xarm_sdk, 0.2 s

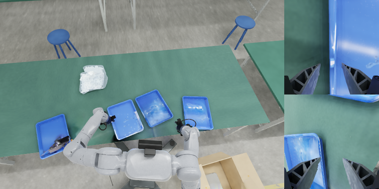R 365 -244 80, 51 26 -82, -77 -30 -57, 40. L 357 312 32, 10 -20 -97, 43 -88 23, 39. Camera -87 45 1406, 48 1 -88, 6 -100 2
right.set_servo_cartesian([365.4, -243.7, 79.8, -145.4, 2.7, -66.9])
right.set_gripper_position(408)
left.set_servo_cartesian([357.3, 311.7, 31.8, 167.0, -0.2, 26.1])
left.set_gripper_position(402)

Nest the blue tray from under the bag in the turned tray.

right.set_servo_cartesian([364.3, -273.7, 80.1, -148.1, 2.5, -69.9])
left.set_servo_cartesian([358.7, 308.6, 25.8, 166.8, -0.3, 25.9])
left.set_gripper_position(396)
